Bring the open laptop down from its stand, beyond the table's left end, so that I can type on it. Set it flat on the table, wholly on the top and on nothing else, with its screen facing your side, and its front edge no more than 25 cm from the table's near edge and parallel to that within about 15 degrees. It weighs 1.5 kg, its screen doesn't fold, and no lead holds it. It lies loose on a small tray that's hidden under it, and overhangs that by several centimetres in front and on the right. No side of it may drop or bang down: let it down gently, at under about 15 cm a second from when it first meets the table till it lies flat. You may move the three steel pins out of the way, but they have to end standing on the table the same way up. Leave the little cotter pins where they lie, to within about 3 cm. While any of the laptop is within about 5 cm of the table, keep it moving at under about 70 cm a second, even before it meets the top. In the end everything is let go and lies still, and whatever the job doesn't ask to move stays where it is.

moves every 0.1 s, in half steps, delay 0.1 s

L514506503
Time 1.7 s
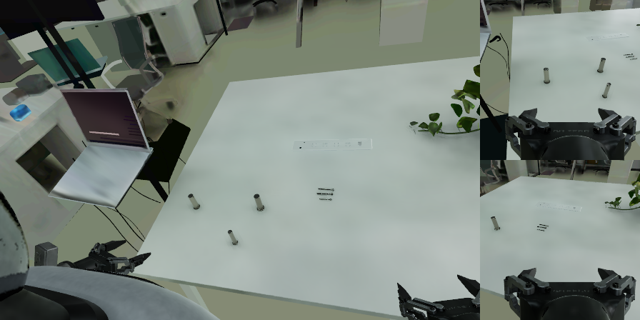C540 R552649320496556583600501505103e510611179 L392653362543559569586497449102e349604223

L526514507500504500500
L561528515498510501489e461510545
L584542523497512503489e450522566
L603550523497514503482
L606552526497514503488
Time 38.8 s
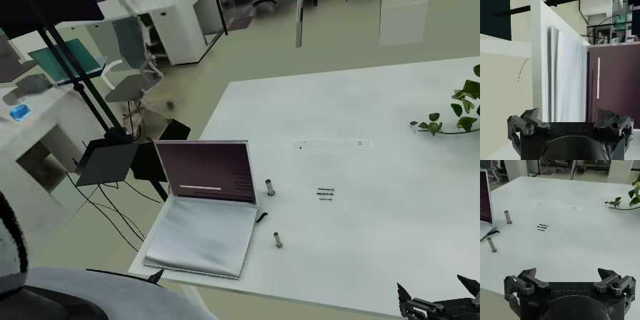C540 R552649320496556583600501505103e510611179 L404678348524536590510407535101e334593231

L499504498
L499504498
L499504498
L499504498
hold
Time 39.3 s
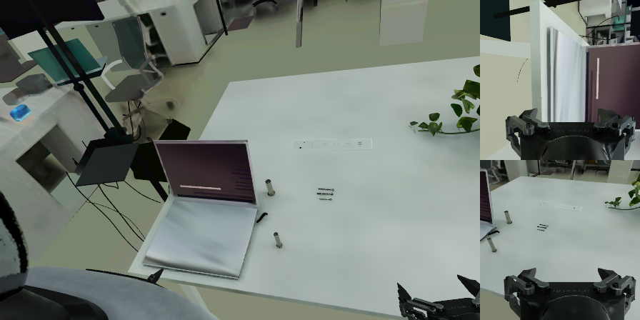C540 R552649320496556583600501505103e510611179 L404678348524536590510407535101e335593231

hold
hold
hold
hold
hold
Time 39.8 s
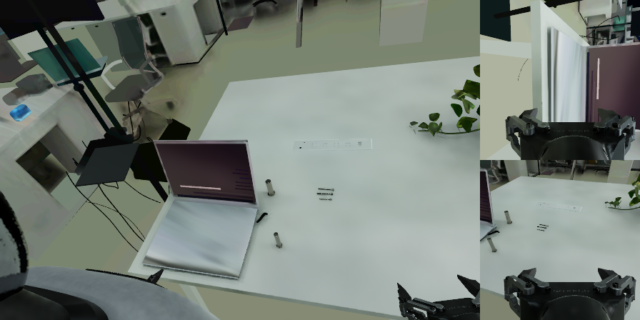C540 R552649320496556583600501505103e510611179 L404678348523536590510407535101e335593231

hold
hold
hold
hold
hold
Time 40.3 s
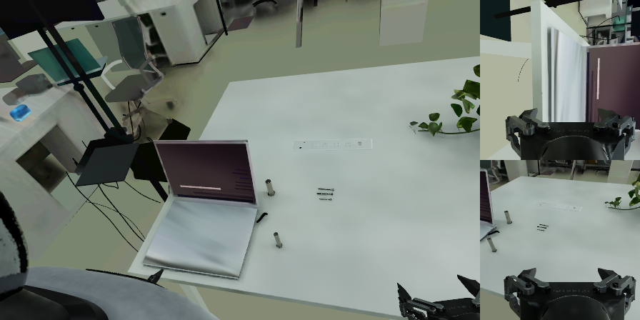C540 R552649320496556583600501505103e510611179 L404678348523536590510407535101e335593231

done
